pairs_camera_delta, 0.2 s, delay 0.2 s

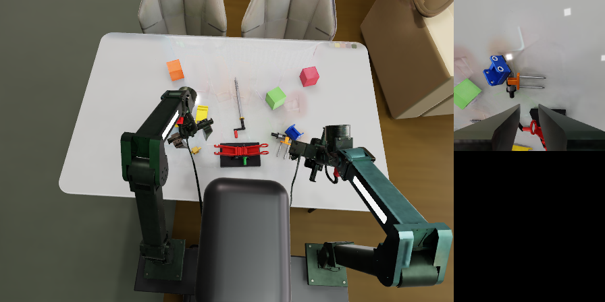R 278 8 843, -15 -5 99, -28 96 1, 21. L -113 -31 922, 16 49 86, -90 42 -7, 68. Camera 949, -1 -34 -94

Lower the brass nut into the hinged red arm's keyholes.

R: position x=+0 y=+0 z=+0 rotation rx=+0.2 ry=+0.0 rz=+0.0 grip=+1 | L: position x=-11 y=+7 z=+24 rotation rx=-3.2 ry=-2.2 rz=-1.8 grip=+1
